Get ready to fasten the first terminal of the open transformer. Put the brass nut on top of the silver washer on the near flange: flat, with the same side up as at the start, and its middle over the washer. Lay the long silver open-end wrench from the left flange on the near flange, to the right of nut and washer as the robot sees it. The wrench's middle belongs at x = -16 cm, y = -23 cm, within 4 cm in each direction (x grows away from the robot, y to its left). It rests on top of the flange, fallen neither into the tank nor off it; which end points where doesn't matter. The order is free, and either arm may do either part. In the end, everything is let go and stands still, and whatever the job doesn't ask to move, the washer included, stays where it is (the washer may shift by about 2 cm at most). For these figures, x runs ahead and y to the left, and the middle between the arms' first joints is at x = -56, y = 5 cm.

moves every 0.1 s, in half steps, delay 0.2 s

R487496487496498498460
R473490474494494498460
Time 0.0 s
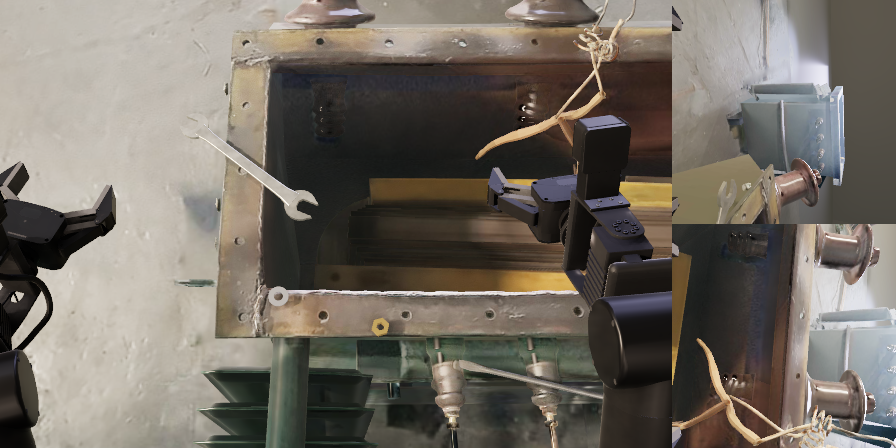C568 R558690350488556582599500514107e570686234 L419692350526525593596500473107e427690217

R445480453486484493460
R426480436477476489463
R426480426469470480476e632416578
R417482405455464475486e629388599
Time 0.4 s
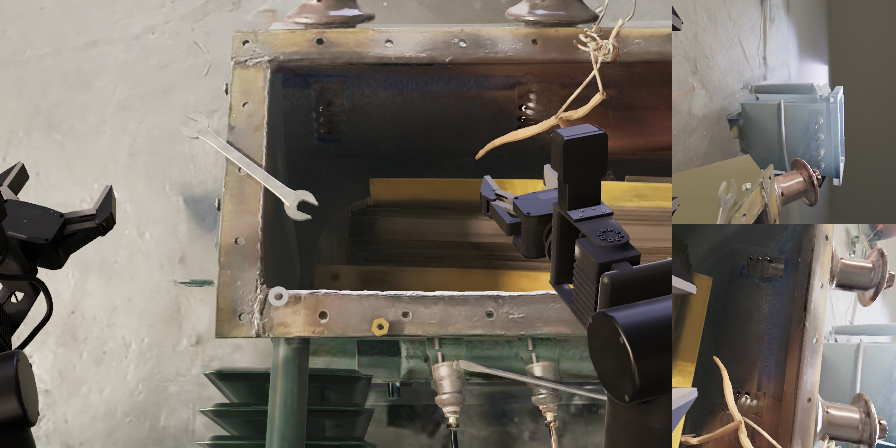C568 R548689342483563576597499523058e574684237 L419692350526525593596500473107e427690217

R403480380446454469500e624362617
R400478360436446464500e617332633
R405484342426442458500e596310644
R413496331419442451500e564298648
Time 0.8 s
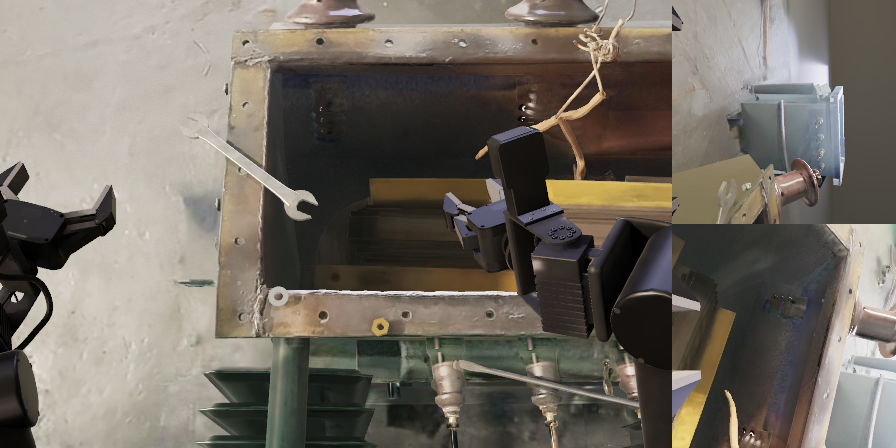C568 R532688335475571566592496539045e585675246 L419692350526525593596500473107e427690217

R426508329419448447500e532304638
R439520336423454446500e499320626
R467526372439468450500e487354595
R487528415460480460500e480394565
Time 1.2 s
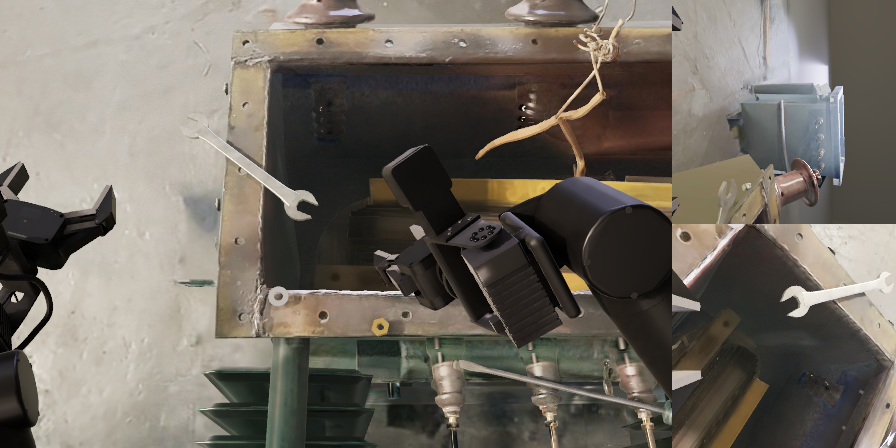C568 R512687313469589534576501566045e589657261 L419692350526525593596500473107e427690217

R504516472487492477500
R500504496498498494500
hold
hold
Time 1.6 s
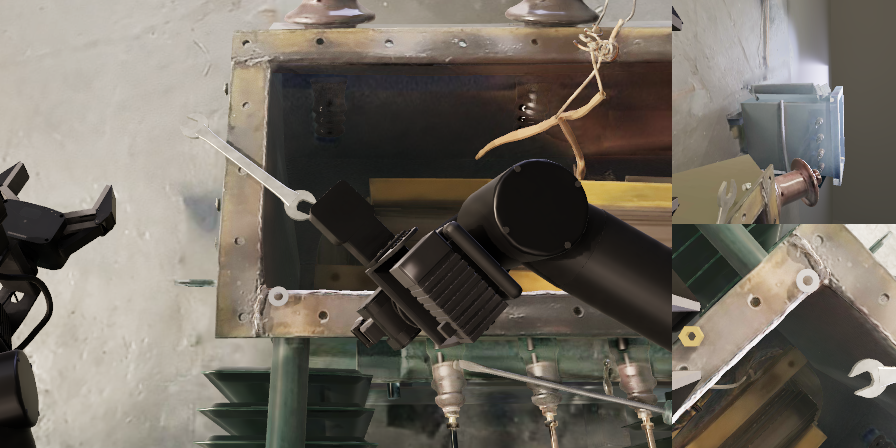C568 R510691303484597516570500572045e588643270 L419692350526525593596500473107e427690217

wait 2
R498512496
R498526492
R499534490
R498534492e510492499
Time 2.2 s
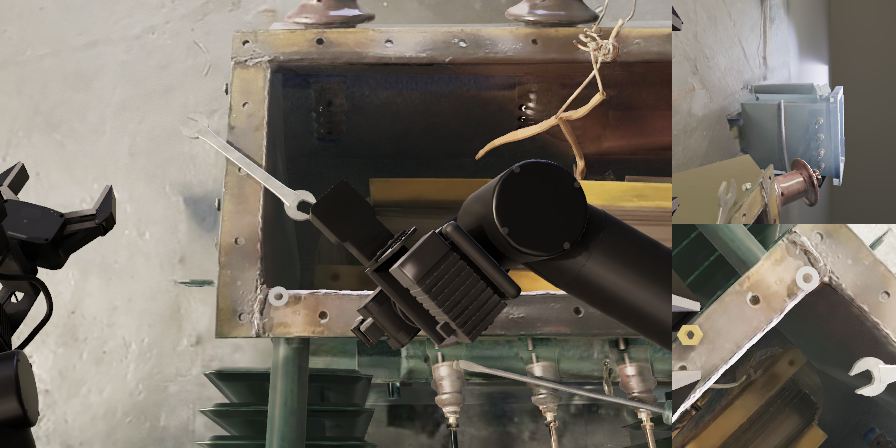C568 R510693302484597516570500571045e588643270 L419692350526525593596500473107e427690217

R498526494e512478505
R508518502
R504512502
R502512500e506486502
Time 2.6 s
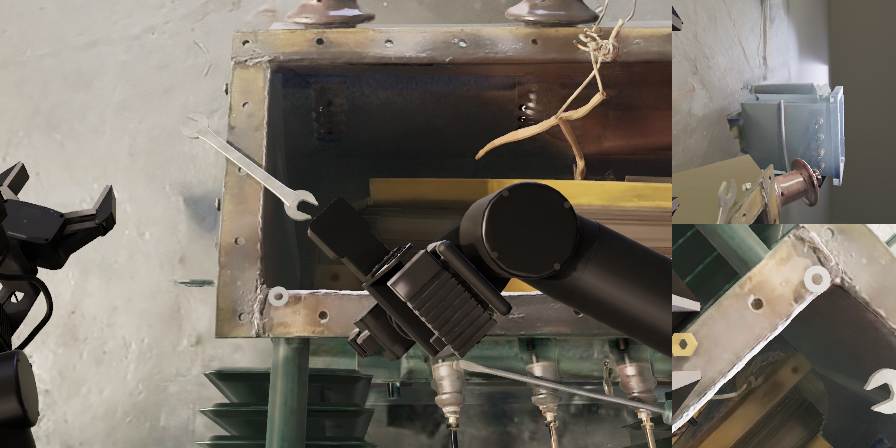C568 R510698301483597516570501572045e589643270 L419692350526525593596500473107e427690217

R502508500e506484504
R508500504
R504498502
hold
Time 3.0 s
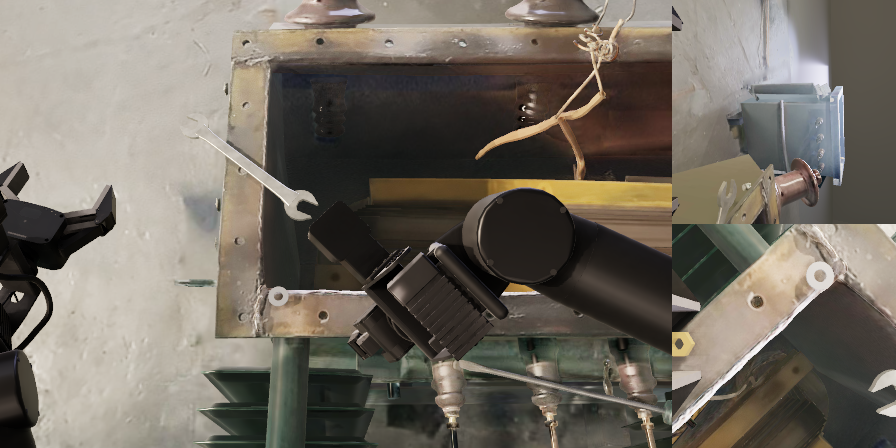C568 R510700301483597515570501572045e590642270 L419692350526525593596500473107e427690217

hold
R502500500500502498460
R502500500500502498460
R502502500500500500467
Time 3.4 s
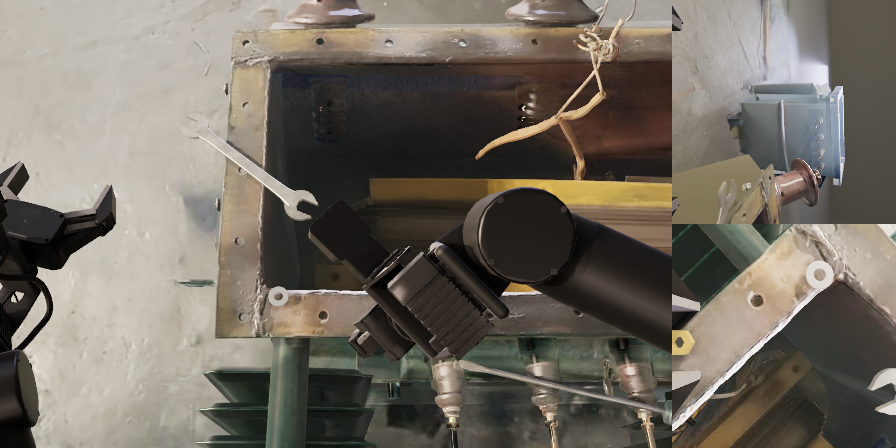C568 R510700301484597515570500571034e590641270 L419692350526525593596500473107e427690217

R500500500500500500484
R500500500500500500483
R502500500500500500483
hold
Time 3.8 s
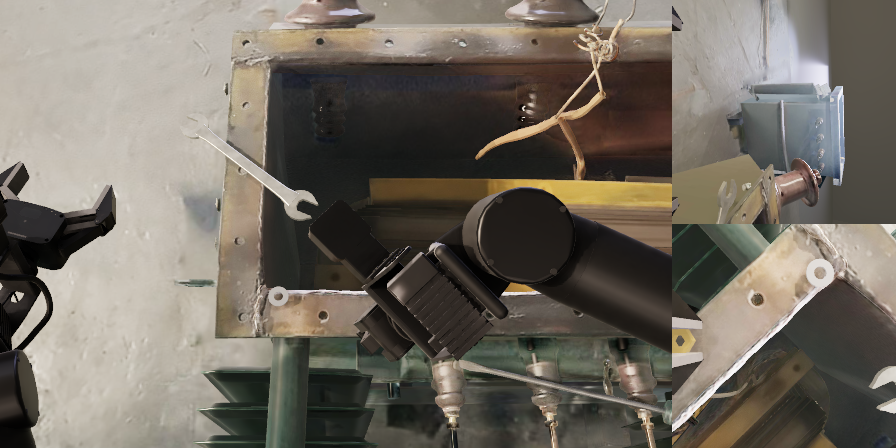C568 R510700301484598515570500571018e589640271 L419692350526525593596500473107e427690217

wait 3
R492484502
R486468503
R447462515
R414464525
R392476524e406456541
R394488528e400458532
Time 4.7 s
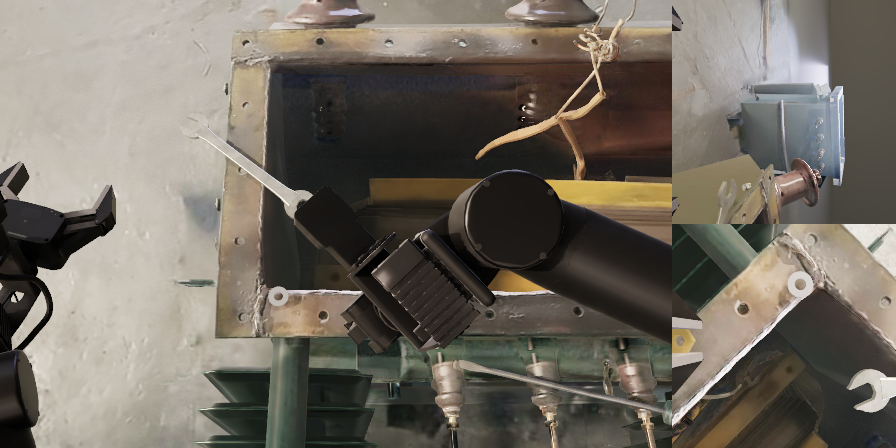C568 R501694303484598515571501571018e582637274 L419692350526525593596500473107e427690217

R423498524
R443502515
R474502507
R490500501
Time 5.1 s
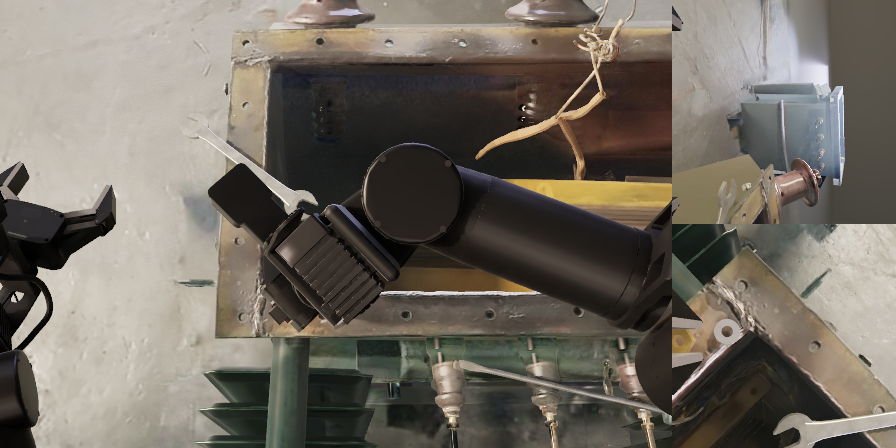C568 R485693308484598515571501571018e568632279 L419692350526525593596500473107e427690217

hold
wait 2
R488510507
R475520517
R479528513
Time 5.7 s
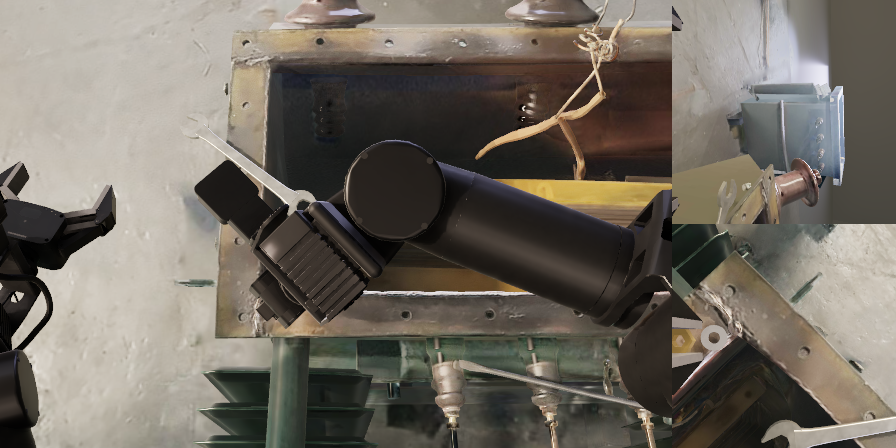C568 R483693309484597516570500571018e564632279 L419692350526525593596500473107e427690217

R488530503
R496524500
R496518498
R498510498
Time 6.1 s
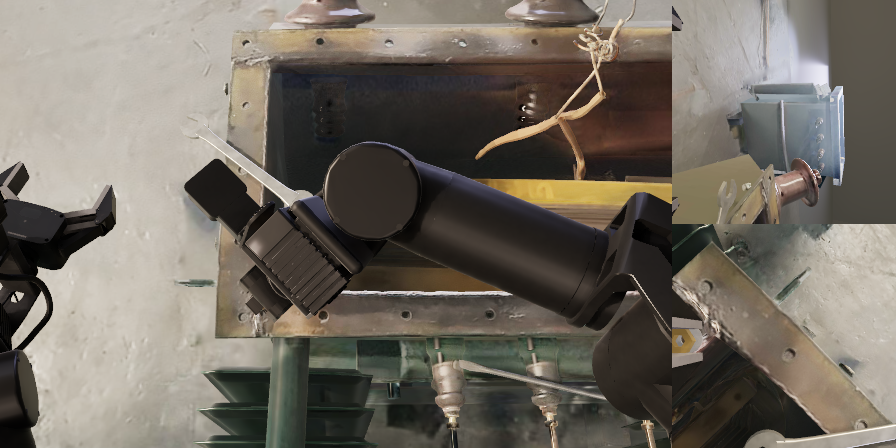C568 R480698311484597516570500571018e560633279 L419692350526525593596500473107e427690217

R498504496
hold
hold
hold
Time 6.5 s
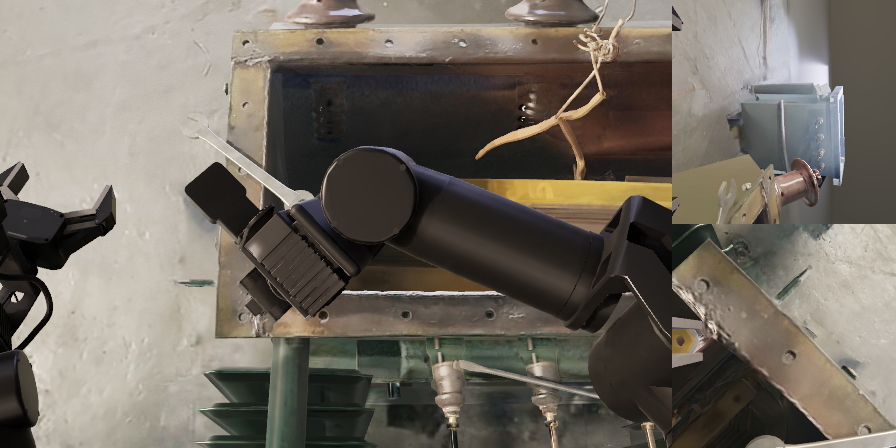C568 R480699311484598515570500571018e560634279 L419692350526525593596500473107e427690217

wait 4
R500500500500500500527
R500500500500500500527
R500500500500500500523
R500500500500500500507
hold
hold
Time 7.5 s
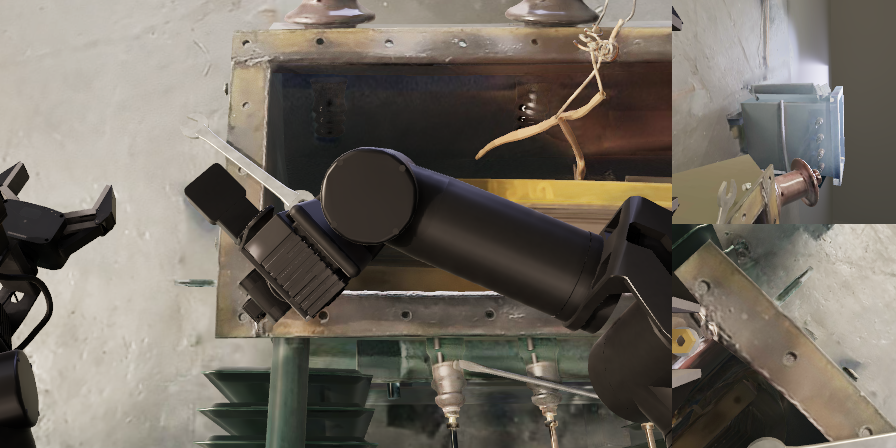C568 R480699311484598515570500571043e560634279 L419692350526525593596500473107e427690217

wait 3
R498480506
R497462512502500502500
R487446557511496511500
R479442595519494519500
R471452623526496528500
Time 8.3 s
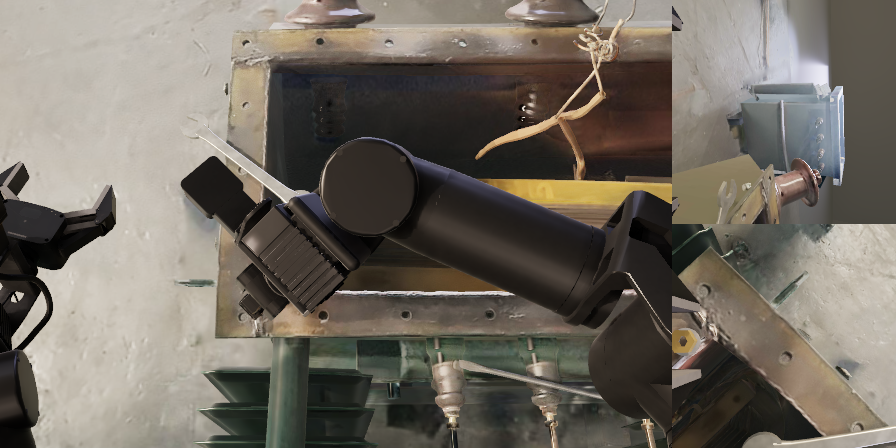C568 R479694314481597517569501573043e559632279 L419692350526525593596500473107e427690217

R467470628528494532500e506486502
R469492622526494530500e504492502
R481504623525496525500
R489512592515498515500
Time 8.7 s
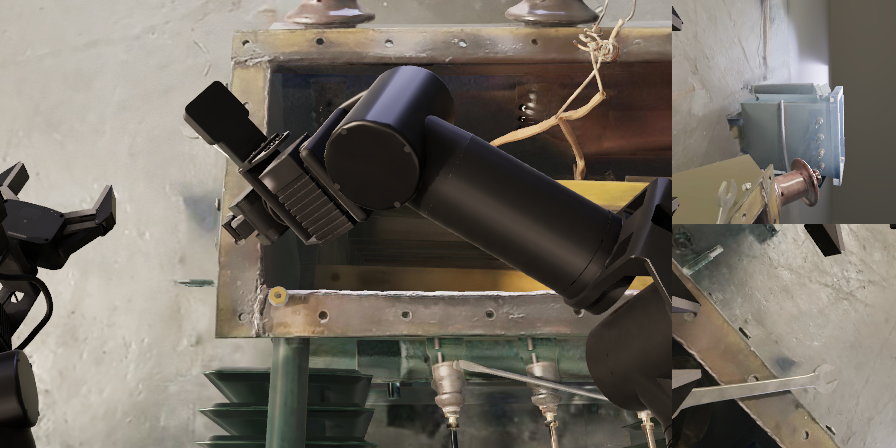C568 R471688340460585533565501576043e558629280 L419692350526525593596500473107e427690217

R492516562510498507500
R490506528
R501502510
R502498502
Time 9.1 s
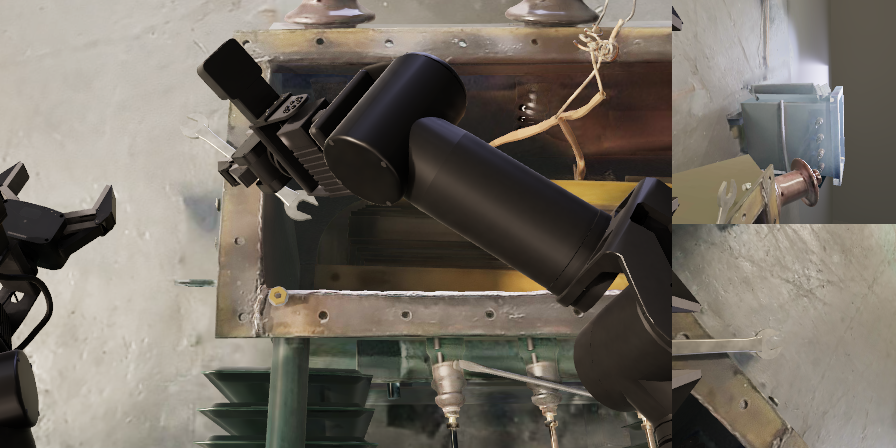C568 R469690353453579539564500577043e555629280 L419692350526525593596500473107e427690217

R502498502
R502498502
R502498502
R502498502
R502498502
R502498502
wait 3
R504518502
R508536502
R508546498
R504542498
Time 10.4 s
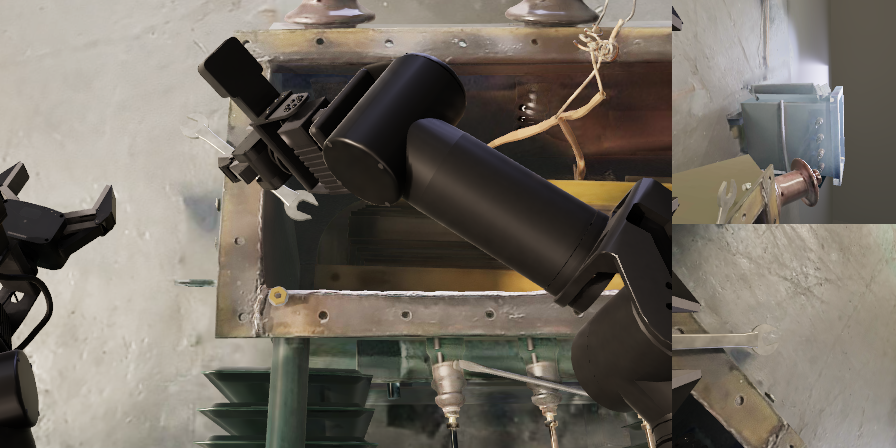C568 R469692354452578540563499577043e555630280 L419692350526525593596500473107e427690217

R500528498
R496522496
R496512496
R496508496
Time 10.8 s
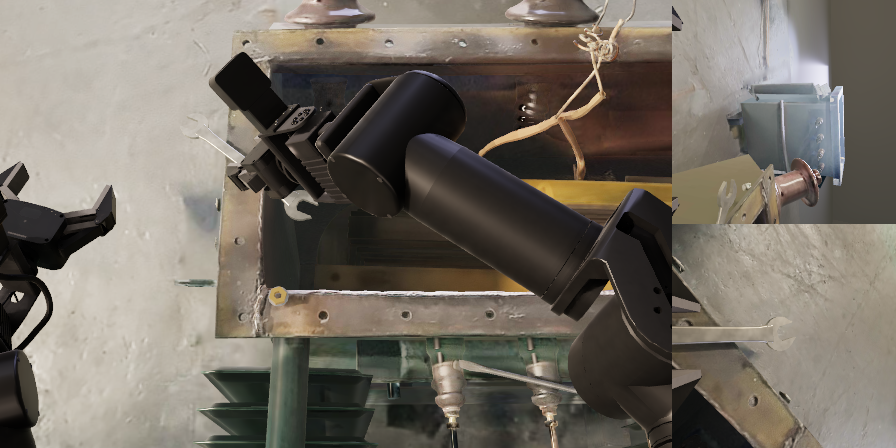C568 R470698354453579540564499577043e555632279 L419692350526525593596500473107e427690217

R496504496
R496504496
R496502496
R496502496
R496502496
R496502498
R498504498
R498502498
R498502496
R498502498
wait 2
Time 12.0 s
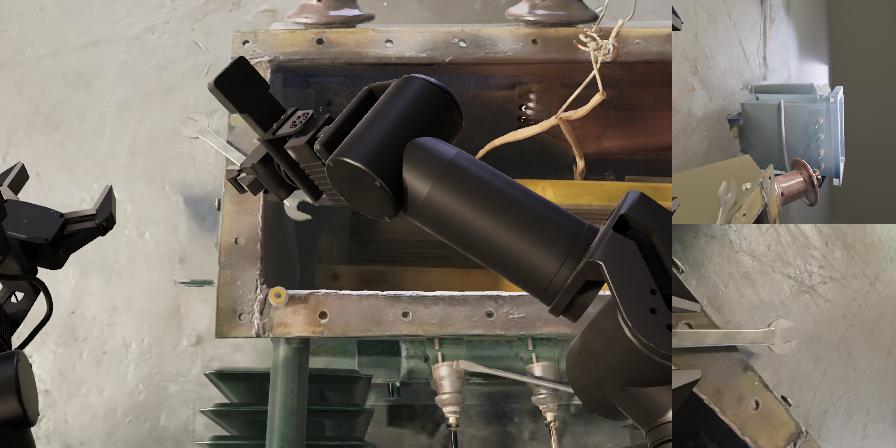C568 R470698354453579540564499577043e555633279 L419692350526525593596500473107e427690217

R498502498
R498502498
R498502498498498500460
R498502498498498500460
R500500500500500500468
R498500500502500500484
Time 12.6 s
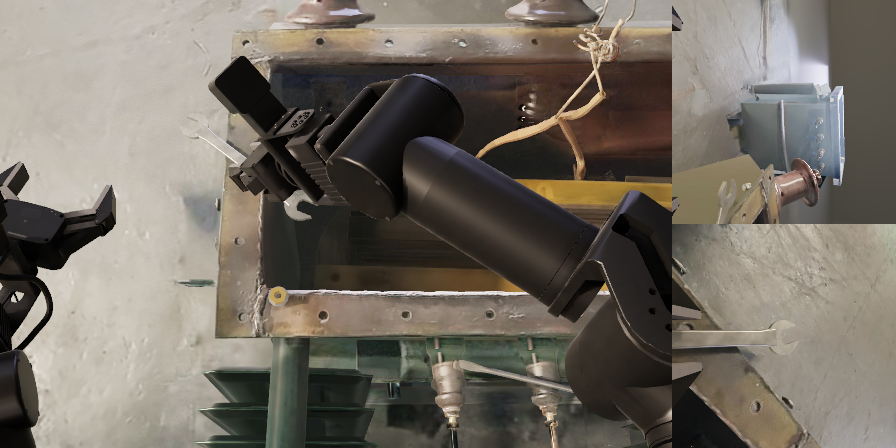C568 R470699354452579538563500577018e554633279 L419692350526525593596500473107e427690217

R498500500500500500483
R500500500500500500483
hold
hold
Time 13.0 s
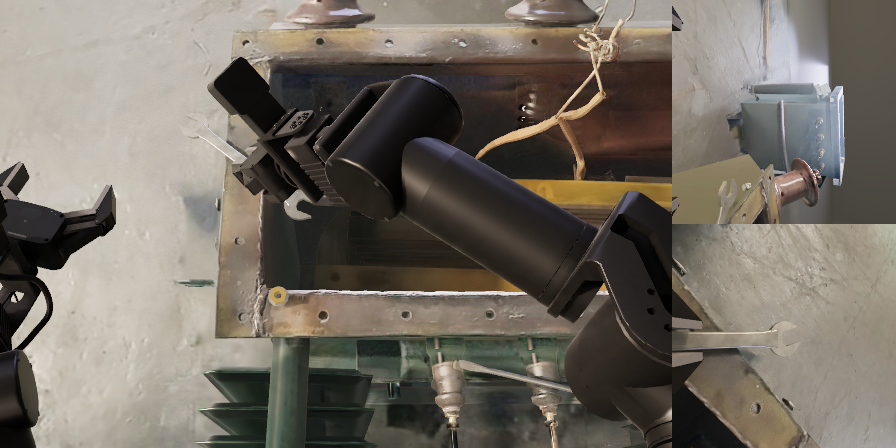C568 R470699354452579539563500577018e555633279 L419692350526525593596500473107e427690217

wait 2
R500476496
R500454492
R501450478
R506464464
R506486472
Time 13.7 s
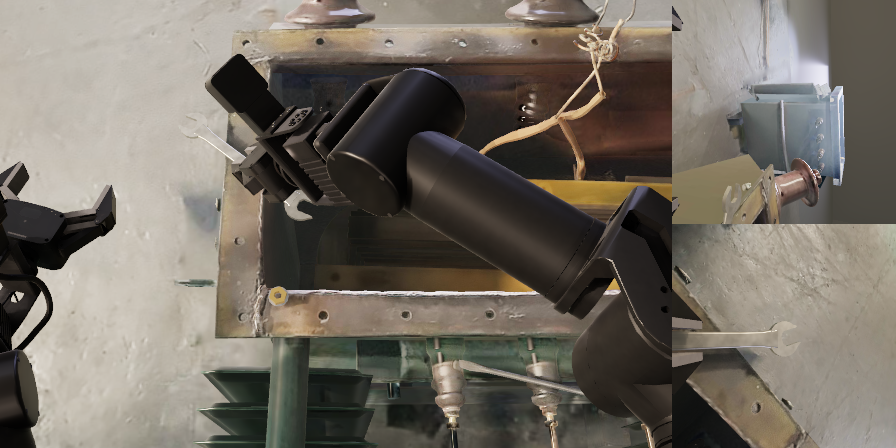C568 R470693351453579539563499577018e557632279 L419692350526525593596500473107e427690217

R501496490
hold
hold
hold
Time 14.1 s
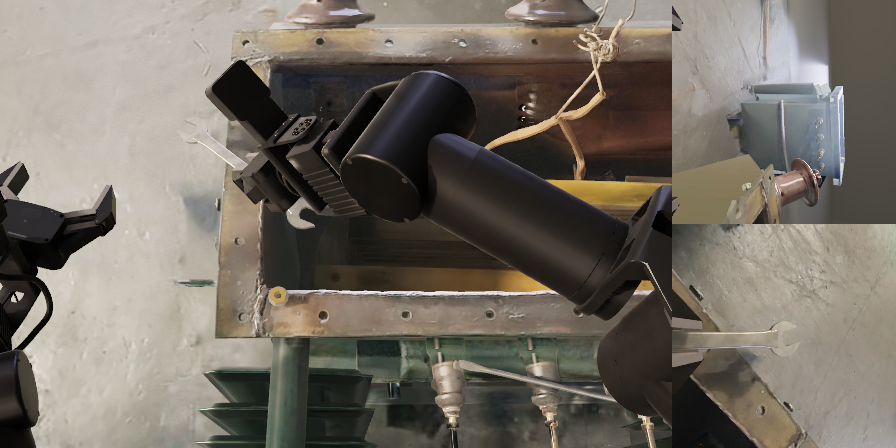C568 R471691348453579539563500577018e563632279 L419692350526525593596500473107e427690217

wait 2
R513498487500498500490
R527496476500496500490
R561494455500490500490
R584492441500484500490
R606494436500478500490
R612492438500474500490
